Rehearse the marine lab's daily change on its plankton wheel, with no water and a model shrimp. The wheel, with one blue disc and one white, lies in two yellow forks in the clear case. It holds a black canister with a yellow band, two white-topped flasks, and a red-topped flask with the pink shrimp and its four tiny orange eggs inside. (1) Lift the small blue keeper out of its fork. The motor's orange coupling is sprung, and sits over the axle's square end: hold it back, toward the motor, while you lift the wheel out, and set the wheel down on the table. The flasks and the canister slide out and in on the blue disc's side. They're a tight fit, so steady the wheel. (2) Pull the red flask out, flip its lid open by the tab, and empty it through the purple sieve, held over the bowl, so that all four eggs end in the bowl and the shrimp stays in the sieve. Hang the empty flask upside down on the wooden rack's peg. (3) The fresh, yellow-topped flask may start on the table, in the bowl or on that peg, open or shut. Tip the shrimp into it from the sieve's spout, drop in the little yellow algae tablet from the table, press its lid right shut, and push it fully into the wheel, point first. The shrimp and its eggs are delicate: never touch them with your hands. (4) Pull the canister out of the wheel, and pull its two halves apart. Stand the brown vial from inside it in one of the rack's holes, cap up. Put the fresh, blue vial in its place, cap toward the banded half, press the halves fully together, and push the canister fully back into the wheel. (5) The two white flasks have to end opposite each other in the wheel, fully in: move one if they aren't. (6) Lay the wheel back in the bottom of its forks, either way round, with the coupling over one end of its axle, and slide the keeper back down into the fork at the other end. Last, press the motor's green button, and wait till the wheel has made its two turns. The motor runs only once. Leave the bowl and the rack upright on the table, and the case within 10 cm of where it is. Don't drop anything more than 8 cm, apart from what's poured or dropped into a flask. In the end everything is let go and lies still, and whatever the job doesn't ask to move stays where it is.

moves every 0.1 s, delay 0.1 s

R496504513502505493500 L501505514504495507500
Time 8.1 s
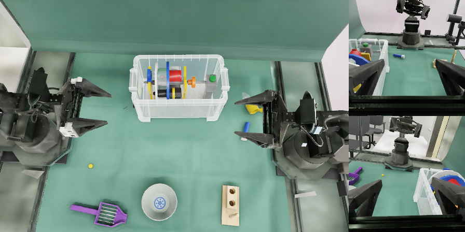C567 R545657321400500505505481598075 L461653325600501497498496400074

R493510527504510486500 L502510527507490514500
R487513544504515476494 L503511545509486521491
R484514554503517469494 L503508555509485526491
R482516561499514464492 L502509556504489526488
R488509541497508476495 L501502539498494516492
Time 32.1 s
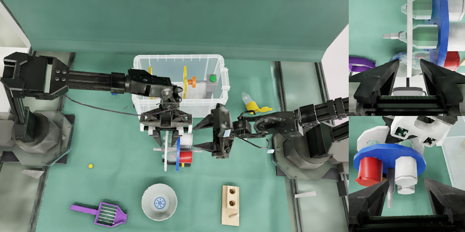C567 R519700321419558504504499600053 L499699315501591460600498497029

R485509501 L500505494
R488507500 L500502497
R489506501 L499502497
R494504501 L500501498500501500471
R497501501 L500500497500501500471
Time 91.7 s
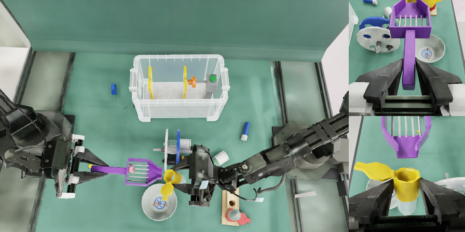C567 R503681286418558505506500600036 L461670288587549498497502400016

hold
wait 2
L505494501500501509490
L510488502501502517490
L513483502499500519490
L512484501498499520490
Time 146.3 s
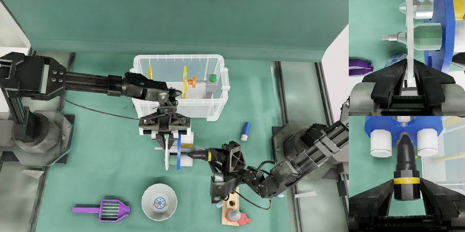C567 R533702308444559558500430571036 L500700313507591459600491497006

hold
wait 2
R497495499492496506490 L500502500
R494491499483492512490 L500503500
R492487500476490515490 L500503501
R490485501474490516490 L500504500
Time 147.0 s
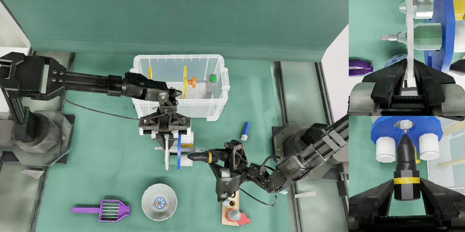C567 R532700307432560543502443582036 L500700313507591459600491497006

R489485501472491514490 L499503500500500500523
R489485500472490512490 L499503500500500500523
R488484500471491508490 L497489505500500501518
R487482500471491506490 L495476512
R486480500471490500490 L483467517502501496500
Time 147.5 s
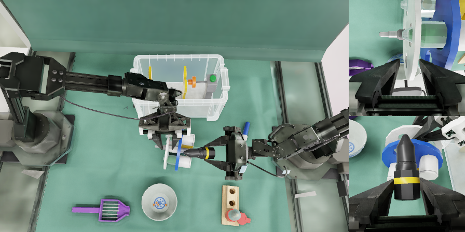C567 R527692307417556507499486599036 L499698313505591459600492495028

R486481498477490501490 L472464520504500490500
R486482497482493500490 L476477516503499492500
R491487499488496497490 L487492510502499497500
R490486500489492488490 L473499506507502487500
R487482501487487482490 L452497505512505475500
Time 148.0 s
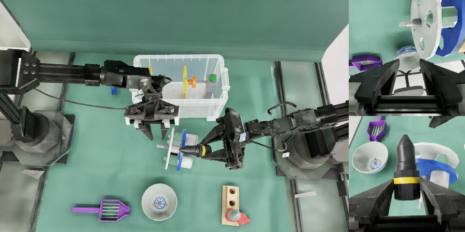C567 R524686306419555482489515598036 L490689318516591462598480492028

R485480505489485473490 L451493504517508466500
R485481508493485469490 L458495503520509464500
R485480506500487470490 L472498499522512465506
R486481503504488469490 L482499497523513466506
R487481503509491470490 L494498495525514468506
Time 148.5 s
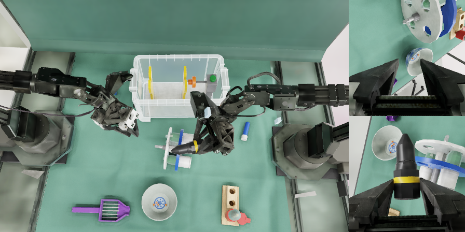C567 R519678307455581462483534593036 L473683318561577479569436465033

R487482502512493471490 L502497495526514469500
R488482500516496473490 L511497493529514471500
R488482500519499474490 L518497493530513471500
R489482500520503478490 L523496490533512473500
R490483500520506481490 L527497489535511474500
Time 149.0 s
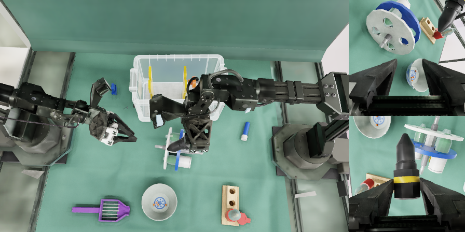C567 R515671309497598483495517598036 L478679314589545489523437426035

R492486501517507487490 L527498490535508475506
R493488501514506491490 L526497490536505476506
R495492501508503495490 L520498489537503476506
R497494500503501498490 L515497490537501476500
R498495500 L514500492529500482500
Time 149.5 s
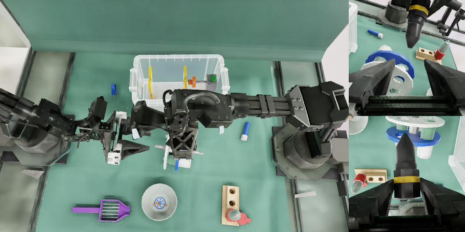C567 R513668309512599501505499600036 L488674309600508495497482402043

R499496499 L515502495522499487500
R498497499 L516504497512500494500
R498497499 L518502498506500497500
R499498499 L514503499
R499499500 L509504501
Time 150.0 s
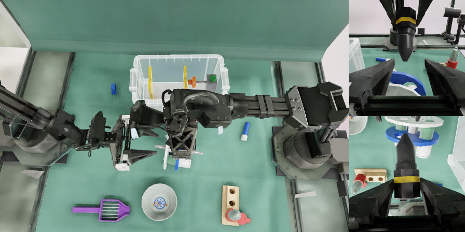C567 R512667309511599501505499600036 L493674307600497496496500400043

L505503503
L504504502
L504504502
L504504503
L503503503
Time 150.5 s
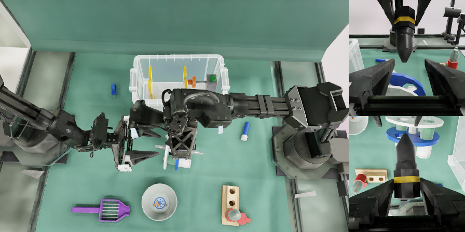C567 R512667309511599500505499600036 L494674307600497496496501400043

L501502503
hold
hold
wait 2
L512497502499501500500
L523495505499502500500
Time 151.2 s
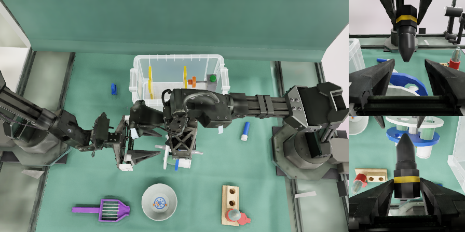C567 R512667309511599500505499600036 L495674307600497496496501400043

L527497506
L525498504
L521498500
L518499499
L511499500
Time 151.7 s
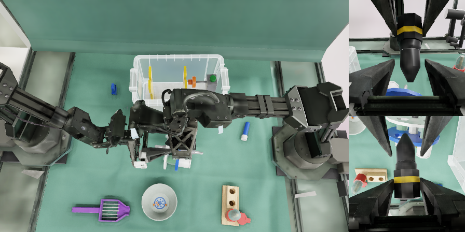C567 R512667309511599500505499600036 L506673308600497495495502400043

L505500501
hold
hold
L500499499499500500460
L500500499499500500460
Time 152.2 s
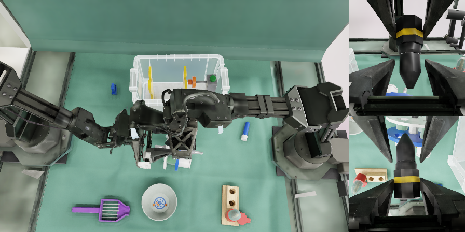C567 R512667309511599500505499600036 L507673309600497495495501400030

L500499500499500500471
L500499500500500500476
L500499500500500500476
L500499500500500500476
R505494500
R511489500
R517484500
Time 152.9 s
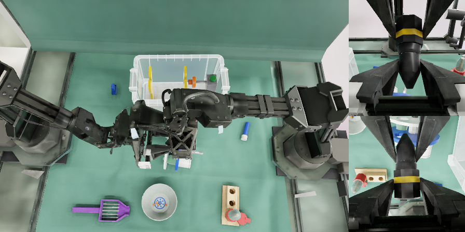C567 R512667309511599500505499600036 L508673308600497495495500400026

R522479500
R527475500
R528474500
R524479498
R520483498
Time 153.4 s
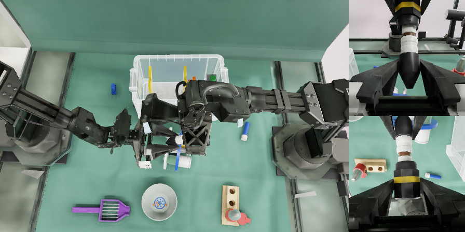C567 R521658309511599500504499600036 L508673309600497495495500400026

R513490498
R508495498
R505498498
R504499498
R504498498
R504498499
R504499499
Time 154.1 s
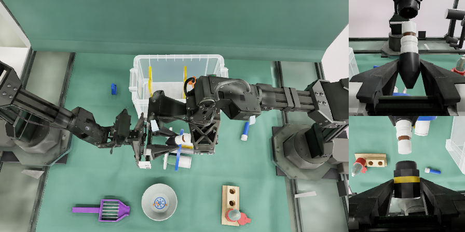C567 R524655309511599500505499600036 L507673309600498495495500400026

R502500499
hold
hold
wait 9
R508510504503506510490
R515520508506512520490
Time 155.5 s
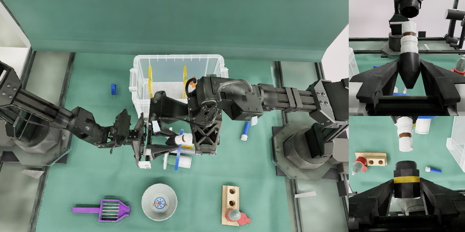C567 R525657309509600501507498600036 L507673309600498495495500400026

R518538510507515526490
R518555510507515525490
R516570510506514522490
R516575509506512520490
R515575508506511519490
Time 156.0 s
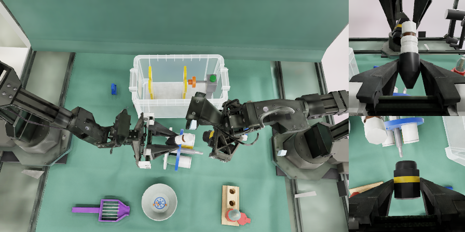C567 R534679312474596514534495594036 L507673309600498495495500400026

R514576508507510518490
R512568508507508516490
R512563507507506514490
R510552506506504511490
R510547505506502509490
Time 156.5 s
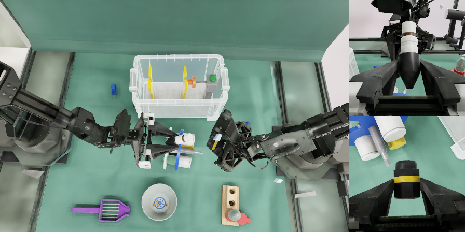C567 R539705315454584528552500585036 L507673309600498495495500400026

R509542506506502507490
R509539505506501505490
R507535504506499502490
R505533503505497499490
R504529503504497497490
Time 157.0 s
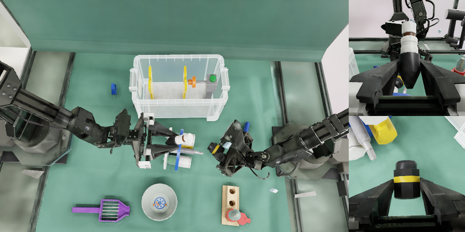C567 R541719316446577534557504582036 L507673309600498495495500400026

R504526502504498496490
R504519503504498497490
R505513503503498497490
R505509503503498497490
R505508503503499497490
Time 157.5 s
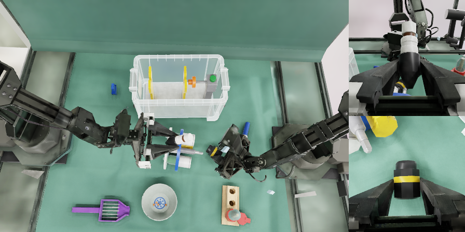C567 R541723316446577533556503583036 L507673309600498495495500400026

R504508503503499497520
R505508503502499497520
R504506503502499498518
R503504502
R501502502
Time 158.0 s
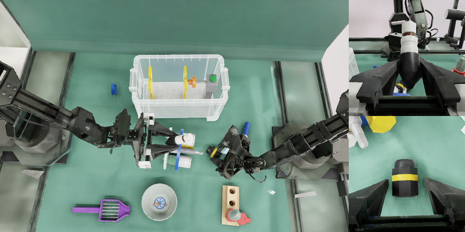C567 R542725316447578534554500584055 L507673309600498495495500400026

hold
hold
hold
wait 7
R507488496
R514477491
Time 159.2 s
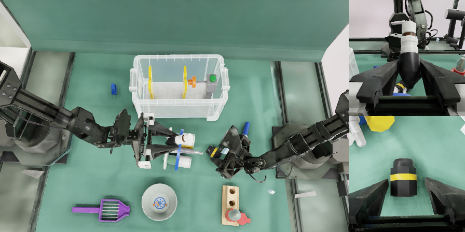C567 R543725317448578535555499583055 L507673309600498495495500400026

R507465488499497499500
R498461489498494498500
R488457491496493497500
R481454492496493497500
R477449493496492497494
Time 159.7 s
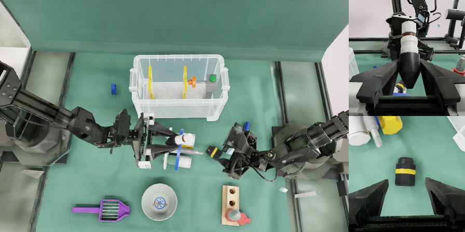C567 R544711314450581531547495588055 L507673309600498495495500400026

R475445491495491497494
R473438491494490497493
R471432490494489496500
R469427490494487496494
R468425490495486496495
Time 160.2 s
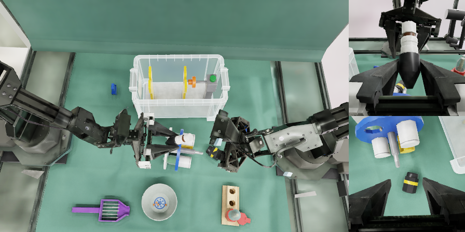C567 R534686312455587519528494596045 L507673309600498495495500400026

R469428491495487496494
R470429491495487496500
R473436491496488497500
R476442492496489497500
R478461493497492499500
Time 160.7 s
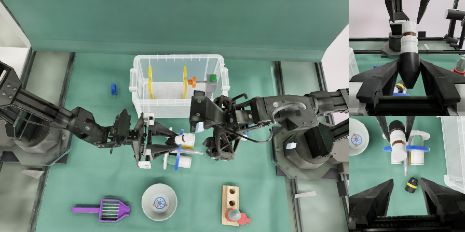C567 R523660310462592507508496600040 L507673309600498495495500400026

R480474494497493500500
R484490495498496502500
R487499497498498503500
R491498498498499504500
R494495498499499503500
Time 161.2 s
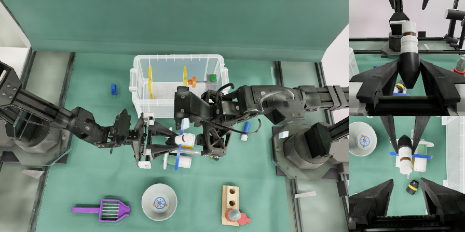C567 R518657309464593503504498600040 L507673309600498495495500400026

R496495498
R496494497499498503500
R497493498499499503500
R496492497499499503500
R497493498499499503500
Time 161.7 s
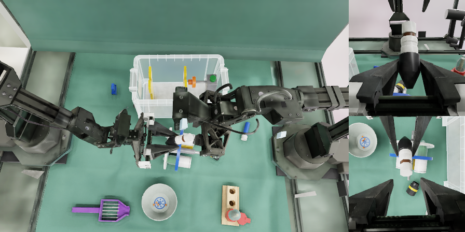C567 R517658309464593503503498600040 L507673309600498495495500400026

R498494498
R498496499
R500497501
R500497500
R500497501
R501497500
R501498500
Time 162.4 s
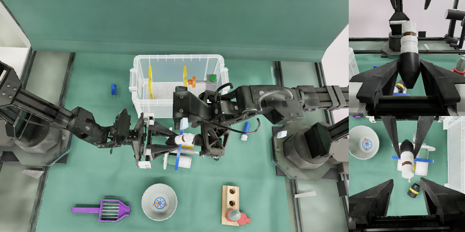C567 R517657309462592502502499600040 L507673309600498495495500400026

hold
hold
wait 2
R496509501
R492517501
R491522501
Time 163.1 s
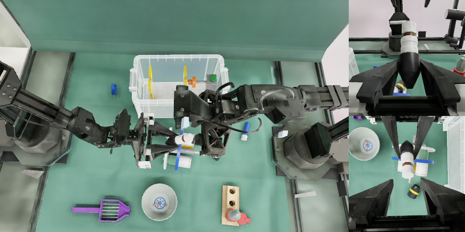C567 R516657309460592502502499600040 L507673309600498495495500400026

R491525501
R493523501
R494522500
R496518500
R498513500
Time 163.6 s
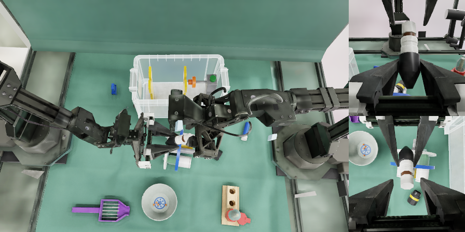C567 R513662309460591502503499600040 L507673309600498495495500400026

R500510501
R500509500
R500506500
R500504501
R500501501500500499461
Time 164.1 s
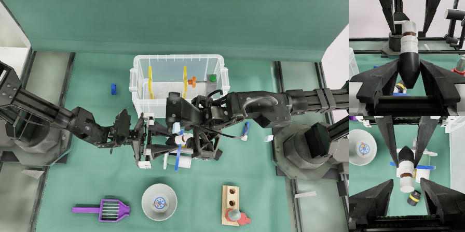C567 R513665309461592502502499600040 L507673309600498495495500400026

R500501500500500499461
R500501500500500500475
R500499500500500500482
R500499500500500500482
R500499500500500500482
R510490500
R518482500
R527474500
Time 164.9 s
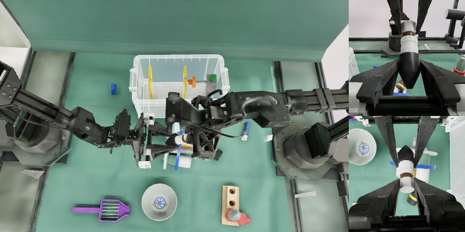C567 R514663310462592502503499600019 L507673309600498495495500400026

R531469500
R532479495500499497490
R533489491501499494490
R534517482502497484490
R536538473502496476490
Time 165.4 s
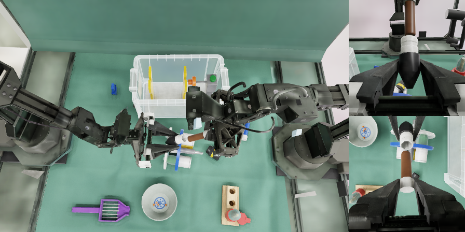C567 R527658307470595502501498600019 L507673309600498495495500400026

R538553468503495471490
R539559466503495469490
R539559467503495469490
R539557468503495469490
R535551471503496472490
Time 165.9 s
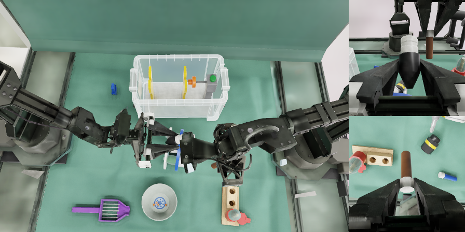C567 R542682293514599504493497600019 L507673309600498495495500400026

R533545474503496475490
R528536479502497479490
R524530482502497482490
R518522486502498487490
R516517489502499490490
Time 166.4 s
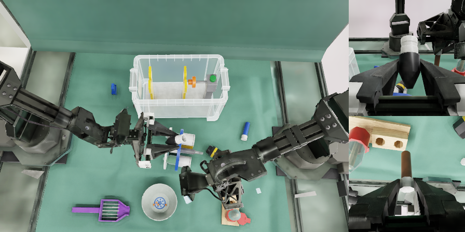C567 R551698284542590507487499599019 L507673309600498495495500400026

R511509494501499494490
R507504497501499497490
R505500498
R505500498
R505500499
R505500498
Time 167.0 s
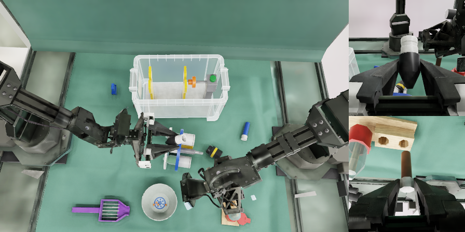C567 R553700283546588507486499599020 L507673309600498495495500400026

R504499499
R502499499
hold
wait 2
R499503500499500502490
R498506499498500504490
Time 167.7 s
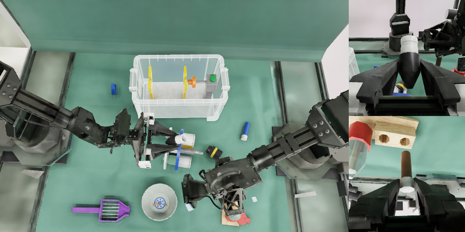C567 R554700283547588508486498599020 L507673309600498495495500400026

R497506499498500505490
R498502499498500504490
hold
R499500499
R499502500
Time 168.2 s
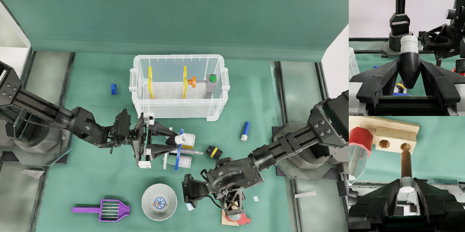C567 R553703282544590507487499599020 L507673309600498495495500400026

R499503500
R499504500
R499503500
R499502500
hold
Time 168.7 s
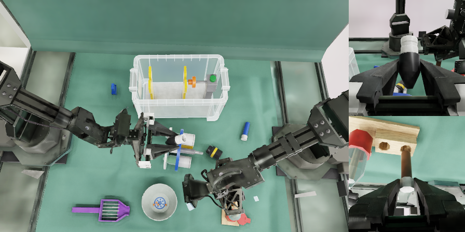C567 R553704282543590506487499599020 L507673309600498495495500400026

hold
hold
hold
hold
R498503500
R498505500500499500490
